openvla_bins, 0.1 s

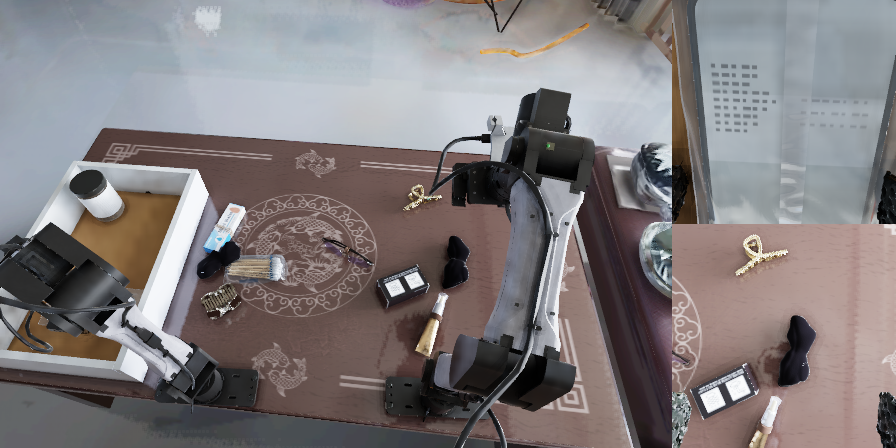R 258 -54 689, 4 8 100, 100 5 -5, 94. L -546 194 885, -11 55 82, 7 -82 56, 93. Camera 858, -1 -55 -83

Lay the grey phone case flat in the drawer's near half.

128 128 128 128 128 128 255 131 118 119 128 133 136 254
